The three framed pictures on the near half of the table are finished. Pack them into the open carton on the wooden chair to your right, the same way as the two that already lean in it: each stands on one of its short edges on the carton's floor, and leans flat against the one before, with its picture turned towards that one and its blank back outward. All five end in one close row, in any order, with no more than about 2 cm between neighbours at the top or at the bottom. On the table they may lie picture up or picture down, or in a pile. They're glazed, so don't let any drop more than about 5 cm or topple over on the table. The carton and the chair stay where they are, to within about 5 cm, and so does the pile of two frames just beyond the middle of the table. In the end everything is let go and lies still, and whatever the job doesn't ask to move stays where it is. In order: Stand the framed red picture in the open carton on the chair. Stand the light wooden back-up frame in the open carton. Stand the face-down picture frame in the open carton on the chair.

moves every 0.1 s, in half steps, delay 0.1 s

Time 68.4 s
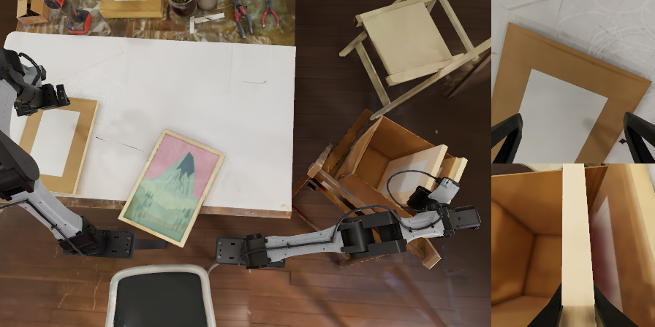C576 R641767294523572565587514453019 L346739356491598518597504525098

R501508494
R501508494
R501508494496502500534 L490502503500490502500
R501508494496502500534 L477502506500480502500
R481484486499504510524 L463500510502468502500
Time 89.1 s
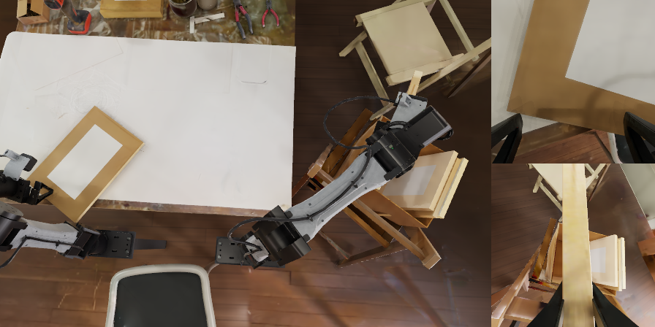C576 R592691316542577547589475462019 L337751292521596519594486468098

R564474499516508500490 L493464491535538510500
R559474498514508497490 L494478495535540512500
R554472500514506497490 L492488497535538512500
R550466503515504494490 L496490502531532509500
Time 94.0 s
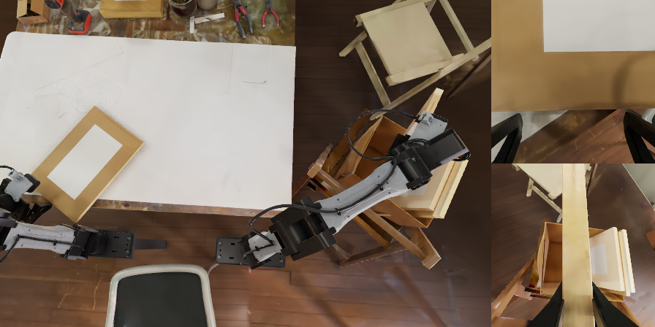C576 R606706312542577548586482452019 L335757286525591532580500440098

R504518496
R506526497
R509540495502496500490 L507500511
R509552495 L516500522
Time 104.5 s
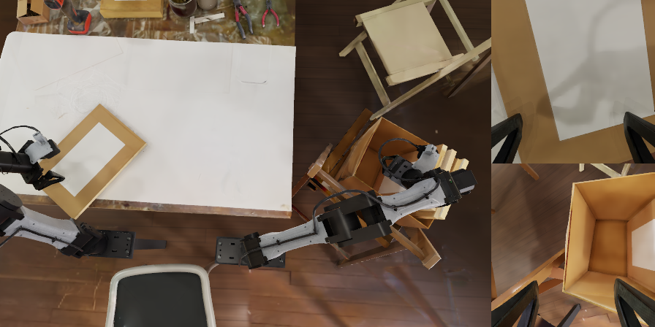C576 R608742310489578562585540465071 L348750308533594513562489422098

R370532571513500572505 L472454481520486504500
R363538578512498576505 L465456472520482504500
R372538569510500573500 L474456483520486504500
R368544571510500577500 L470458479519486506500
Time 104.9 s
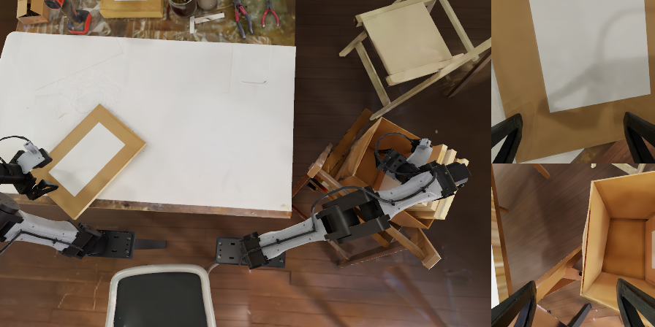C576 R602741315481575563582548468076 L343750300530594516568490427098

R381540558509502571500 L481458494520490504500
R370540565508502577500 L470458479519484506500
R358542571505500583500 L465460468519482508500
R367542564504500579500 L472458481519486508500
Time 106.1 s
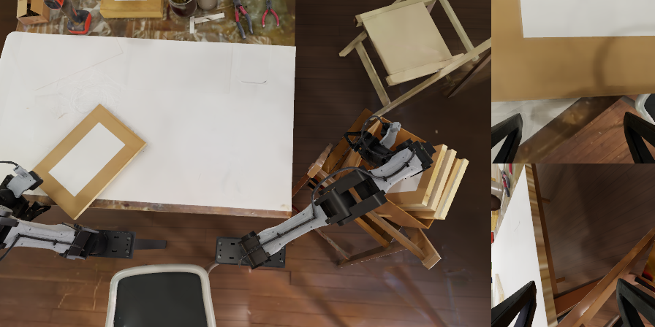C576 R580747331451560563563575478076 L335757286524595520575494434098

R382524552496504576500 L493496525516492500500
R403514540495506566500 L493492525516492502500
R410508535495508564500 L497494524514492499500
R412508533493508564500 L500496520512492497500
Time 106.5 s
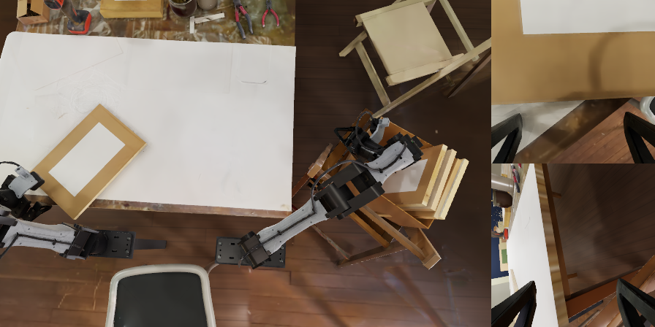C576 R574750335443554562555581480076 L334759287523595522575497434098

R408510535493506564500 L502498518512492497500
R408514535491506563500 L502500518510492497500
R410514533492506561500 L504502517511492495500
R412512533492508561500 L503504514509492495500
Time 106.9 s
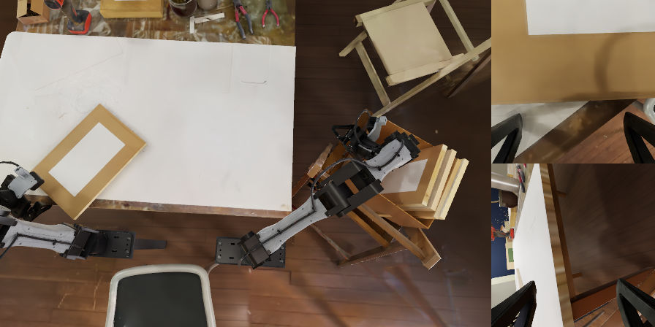C576 R571750337440551562552584481076 L334759287522594524575499434098

R412510531492508561500 L504506515507492495500
R417510527490508561500 L505506513507492495500
R421514522490508559500 L507504511505492494500
R424514518488508557500 L507504511505492494500
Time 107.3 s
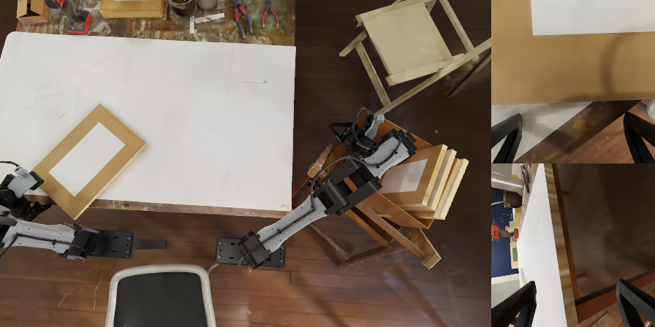C576 R569750338438548562549585482076 L333759288522594526575501434098

R426512518488508555500 L507504509505492494500
R426510518488508555500 L509504509505492492500
R426510518488506555500 L509504509505492492500
R434510515491506549500 L507504509505492494500
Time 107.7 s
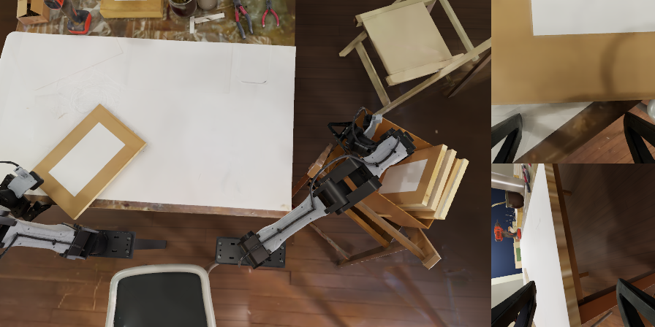C576 R566751339436546561544588481076 L333759288522594526575501434098

R461504512496508536500 L507504509505492494500
R485490508501510524500 L509504509503492494500
R497480508504510515500 L509504509503494494500
R499484508505506509500 L507504509503494494500
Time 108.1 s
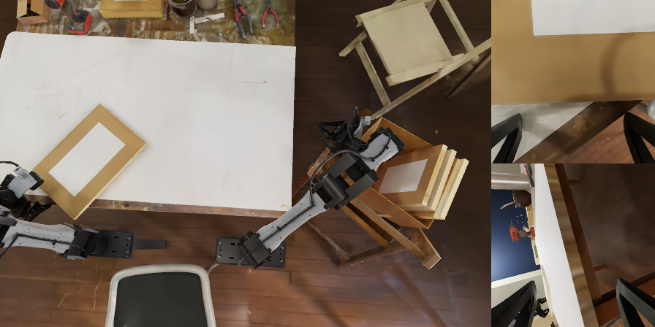C576 R560753340430538560529592475076 L333759288522594526575501434098

R502488504506504505500 L507504509503494494500
R504490502 L507504509503492494500
R504494500 L507504509503494494500
R504498498 L507504509503494494500
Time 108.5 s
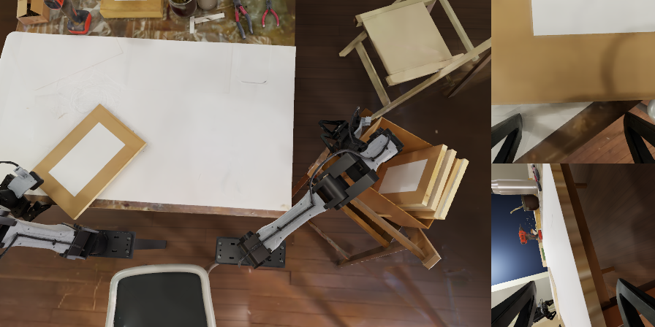C576 R559752341430534562525594476076 L333759288522594526575501434098

R502498498 L507504509503494494500
L507504509503492494500
L503486506502494500500
L500468502501496508500
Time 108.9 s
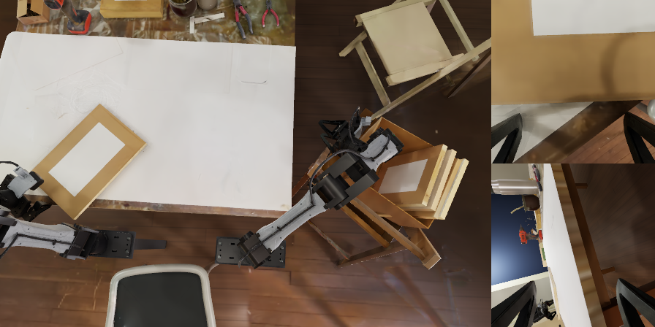C576 R559752341430534563525594477076 L333759288522594526575501434098

L497468512501496508500
L490468523503494508500
L500470540508496505500
L511470549510496501500
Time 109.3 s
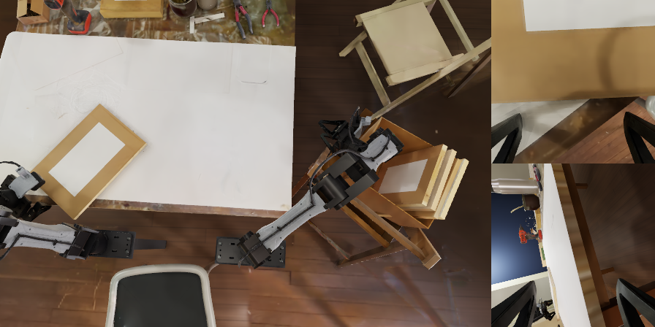C576 R559752341430534563525594477076 L334759287520596522574500433098

L517476564510498497500
L521482573511500495500
L525482583513502493500
L500500500500500500500
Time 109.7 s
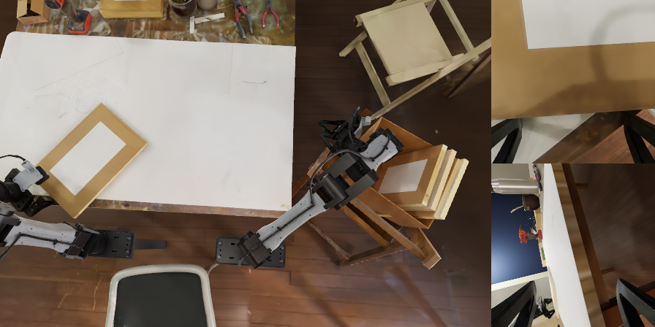C576 R559752341430534563525594477076 L335759291519597518572499431098

L500500500500500500500
L498500484
L499498488
L501498490500494498500
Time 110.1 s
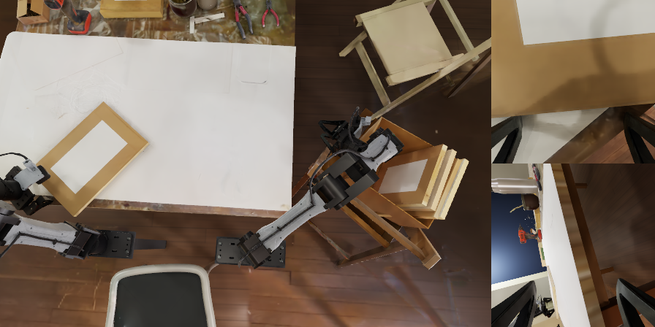C576 R559752341430534562526594477076 L335759292518597518569500427098

L501498492500492498500
L501498492498492498500
L503498492498492498500
L499476490498488498500
L494454485498482498500
L499440494498478498500
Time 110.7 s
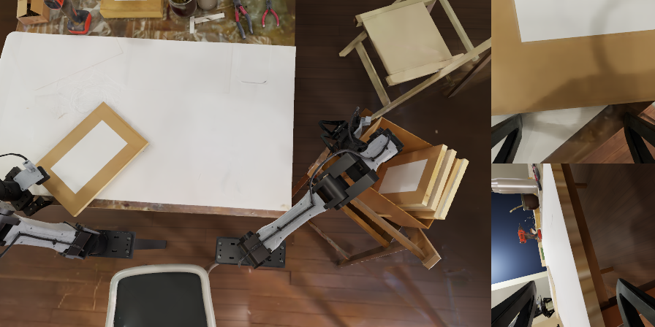C576 R559752341430534562526594477076 L335759290519597516569498428098

L496430516504476504500
L487444531511480509500
L482460540517484512500
L482466540517488510500
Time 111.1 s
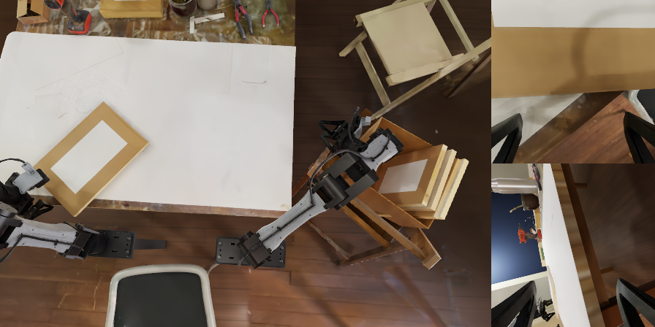C576 R559752341430534562526594477076 L338757286521597509574490433098

L486474539517490508500
L490478537517490506500
L492484535518492504500
L499486532518492502500
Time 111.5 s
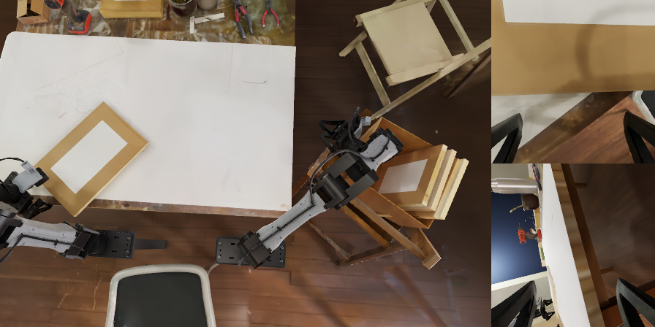C576 R559752341430534562526594477076 L336758287518598510575493434098

L499488532516492500500
L501490530516494500500
L499492532516492500500
L499492532516492500500
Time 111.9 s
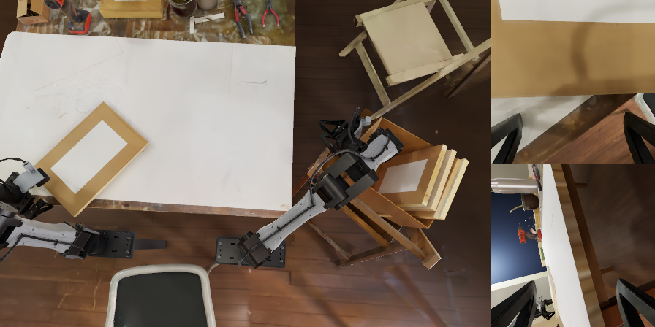C576 R559752341430535562526594477076 L336759287517598510575494434098

L503490528514492497500
L505490527515494496500
L505490527515494496500
L505490527515494496500
L505490527515494496500
L505488527515494496500
L505490527515492496500
L505490527515494496500
L505490527515494496500
L505490527515494496500
L505488527515494496500
L505490527515494496500
L505470527519492496500
L505448525523492496500
L505434545526492497500
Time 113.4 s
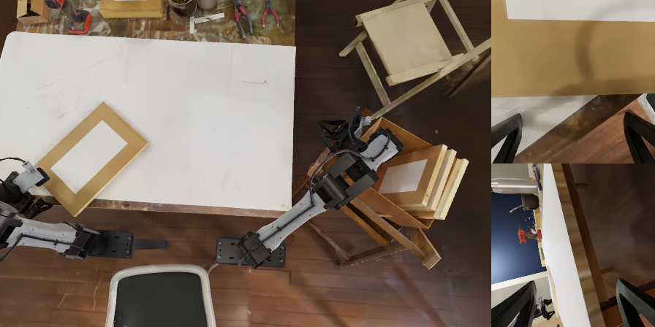C576 R559752341430535562526594477076 L335759287516598511575495434098

L503420565528494499500
L490436571532492505500
L485452567531492507500
L488460553528490505500
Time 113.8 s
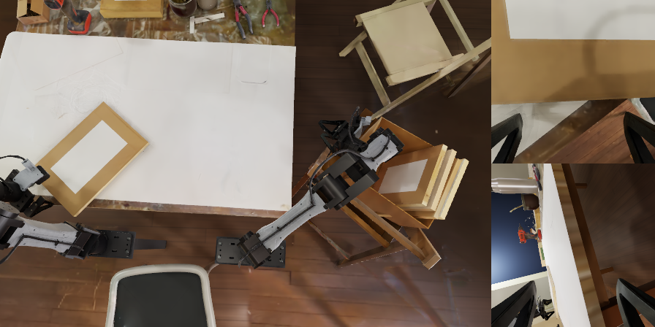C576 R559752341430535562526594477076 L337756288520597511575493434098

L491466547526492503500
L495472546526492503500
L497478546524494501500
L504478543522494498500
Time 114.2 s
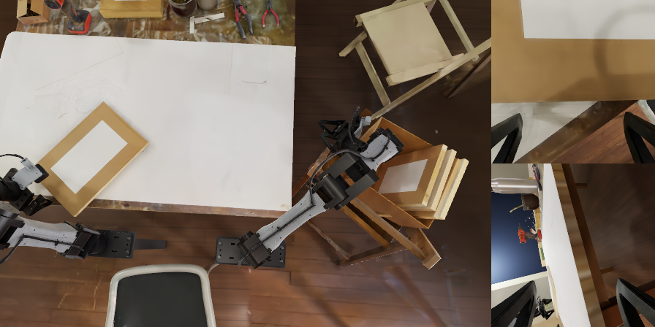C576 R559752341430535562526594477076 L336757290517598514575496434098

L504480541523494496500
L504484541523492496500
L504482539521492496500
L504476539521492496500
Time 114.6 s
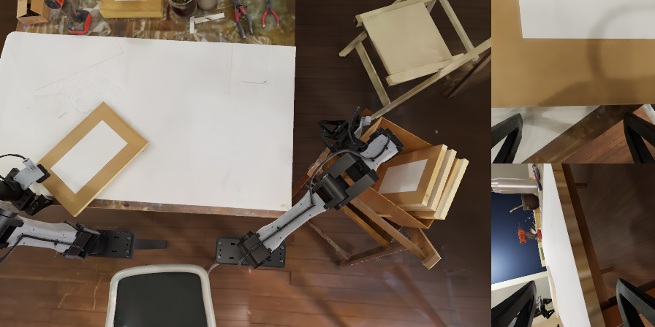C576 R559752341430535562526594477076 L336758290516598514575497434098

L504472539523492496500
L502472538523494496500
L502470540523494496500
L500472536520494498500
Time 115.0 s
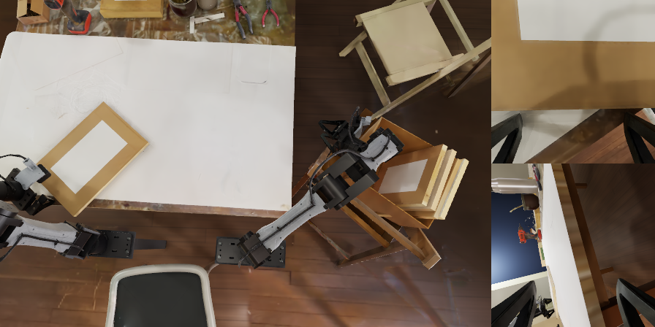C576 R559752341430535562526594477076 L336759291517597515576497435098

L499472532518496500500
L495474526514498501500
L495480524512498501500
L496486518508498501500
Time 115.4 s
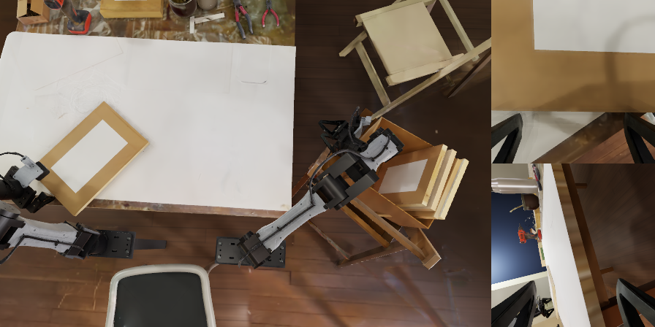C576 R559752341430535562526594477076 L336757293517596520577500436098

L499492510
L498496502
L494500495
L495502493
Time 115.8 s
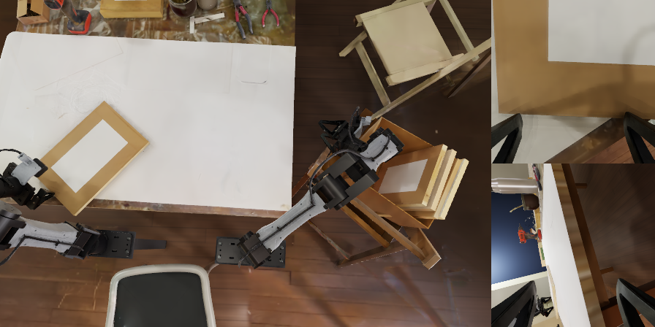C576 R559752341430535562526594477076 L337755296518595525578502437098

L497502494
L497502494
L497502494
L497502494
L496502496
L498502496
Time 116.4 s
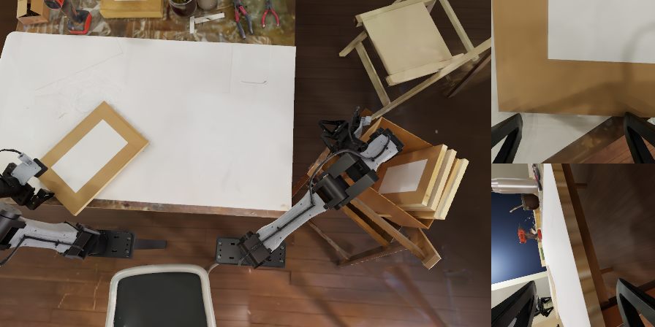C576 R559752341430535562526594477076 L336755295517596524578502437098

hold
hold
hold
hold
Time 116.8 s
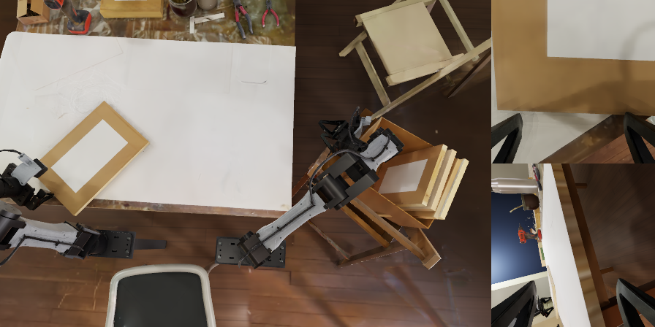C576 R559752341430535562526594477076 L336755295517596523578502437098

L500482500496502502500
L500464498489504507500
L493462489483508512500
L488470479478508516500
L490484479481504512500
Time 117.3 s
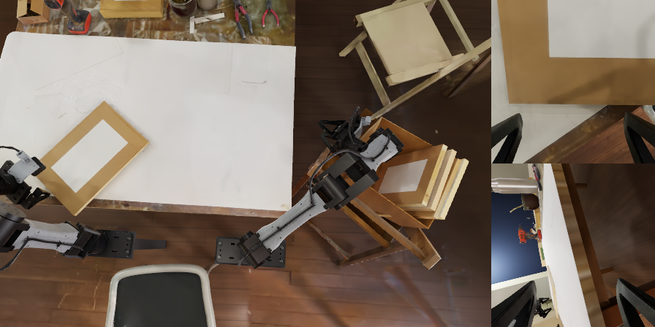C576 R559752341430535562526594477076 L336750294514597518575502434098

L494488485485502508500
L497500494491502505500
L498510496
L500516498
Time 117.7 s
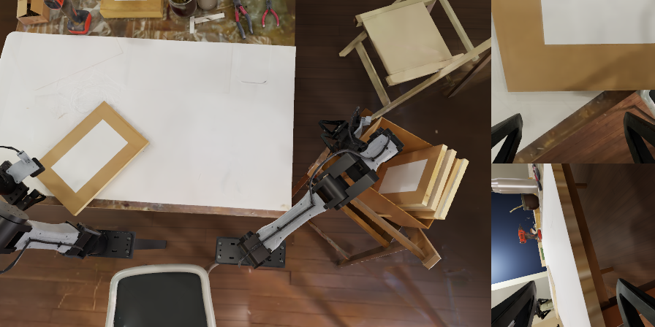C576 R559752341430535562526594477076 L335749292509599511574500433098

L504522496
L509528495
L513534493495500493500
L517534492493500491500
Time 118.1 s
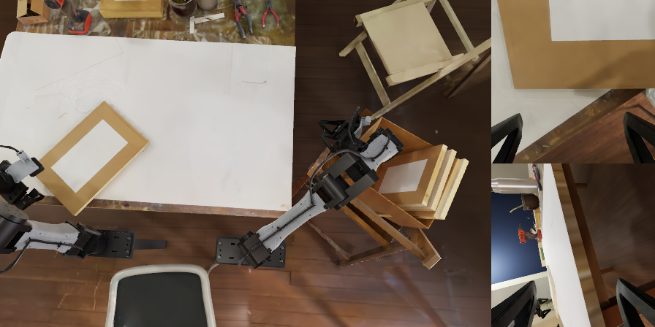C576 R559752341430535562526594477076 L333749293506599512574504433098

L517530490493500491500
L519528490493500491500
L517526490493500491500
L517526490495500491500
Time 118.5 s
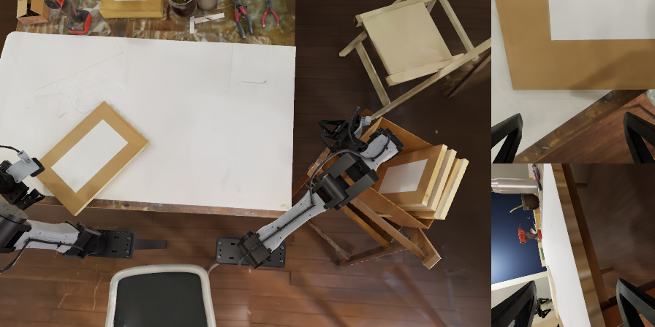C576 R559752341430535562526594477076 L333750293506599512574503433098

L517526490495500491500
L515520494495500493500
L508512497
L504506498
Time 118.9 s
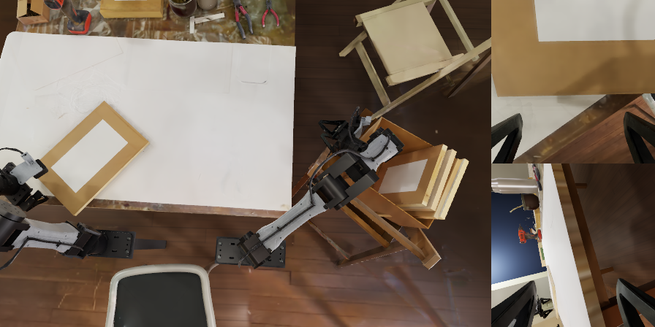C576 R559752341430535562526594477076 L335753292509599510574500432098

hold
hold
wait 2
L500510500
L500522502500498500500
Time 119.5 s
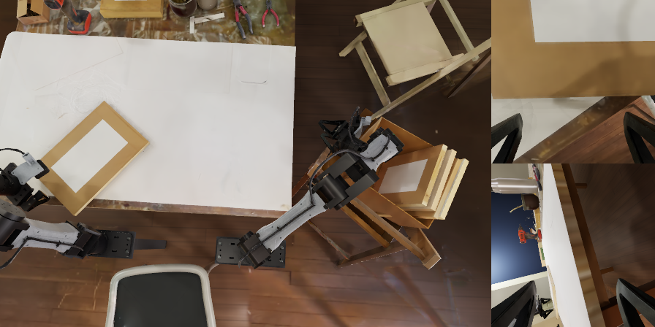C576 R559752341430535562526594477076 L335753292510599509574499433098

L502526500
L504524498
L502514498
L502506500
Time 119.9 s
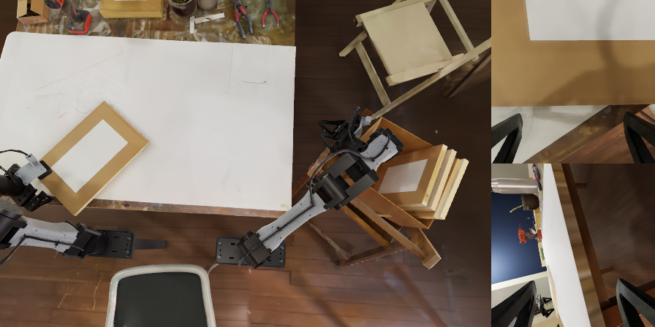C576 R559752341430535562526594477076 L335757292510599509575499433098

L507500513
L511498525502502500500
L516494540502504500500
L515492550504504500500
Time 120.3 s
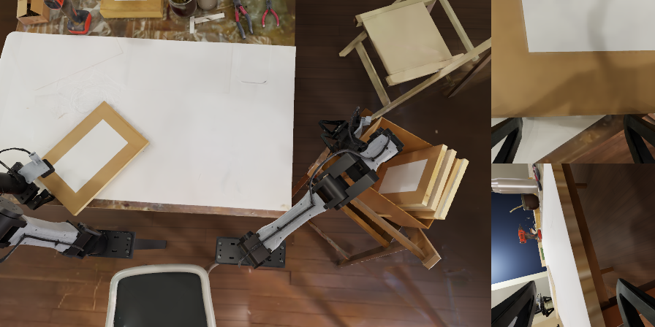C576 R559752341430535562526594477076 L336758294509599508574499433098

L523490567506510499500
L528490575508512497500
L532488582510512497500
L537488584511512495500
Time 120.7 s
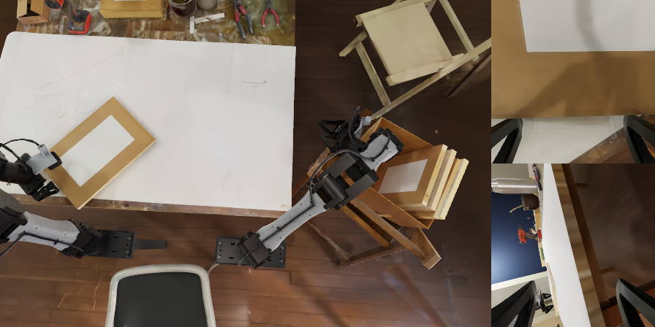C576 R559752341430535562526594477076 L340758301508599506570498428098

L541488585511512493500
L543488585511512493500
L548488583511512491500
L550488582511512491500
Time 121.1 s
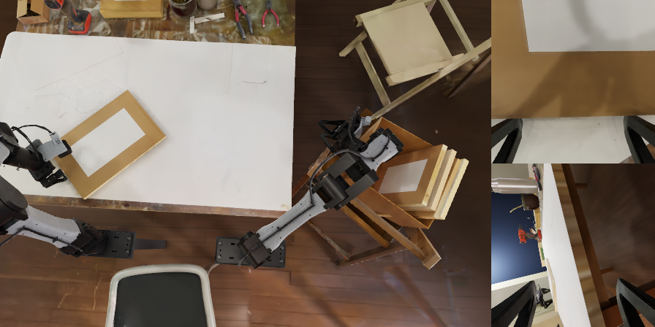C576 R559752341430535562526594477076 L346758311508600505564499423098

L552488580511512491500
L554488580511512491500
L556486580511512491500
L560488579509514489500
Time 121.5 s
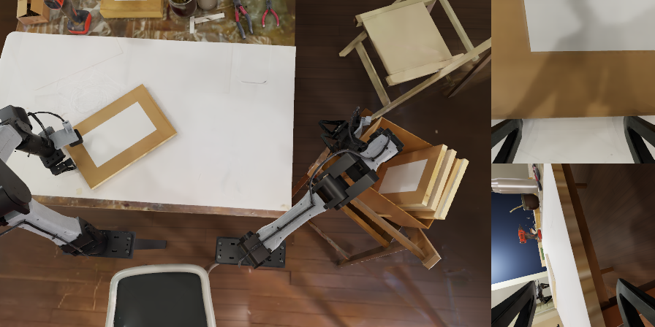C576 R559752341430535562526594477076 L353758321509599506557499418098

L560486577509514489500
L562486575509514489500
L565486571507512489500
L567486569507512489500
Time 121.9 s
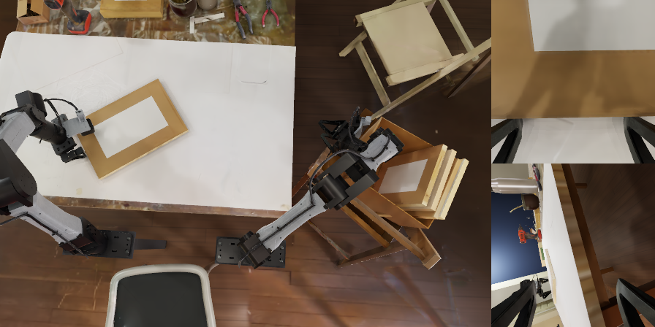C576 R559752341430535562526594477076 L361758332510599506550501414098

L569486568505514488500
L571486566505514488500
L572488564505514488500
L574488560505514486500
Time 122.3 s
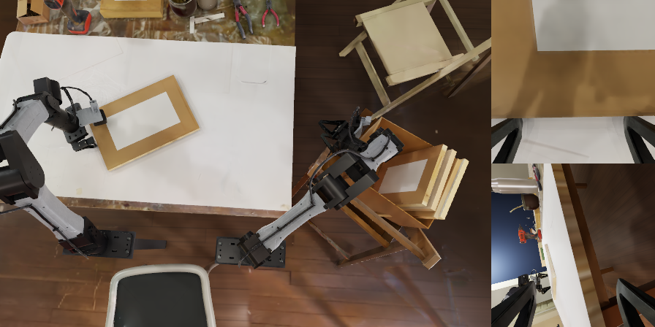C576 R559752341430535562526594477076 L369758341511599506543500410098

L574488558505514486500
L577488556505514486500
L580488557503516486500
L582486557503516486500
